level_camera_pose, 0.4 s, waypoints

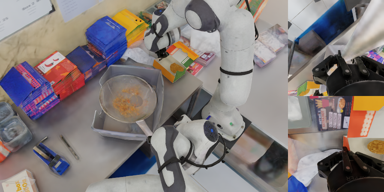R 97 1062 934, 4 100 3, 67 0 -75, 2. L 36 947 364, -50 84 23, -86 -45 -22, 31. Camera 1098, 0 85 53, 100 0 0
R524765483504600503567500425002 L509737341450584523414455478031

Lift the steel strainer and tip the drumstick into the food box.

R524766484505600503567499426000 L510738343454585525412459477000
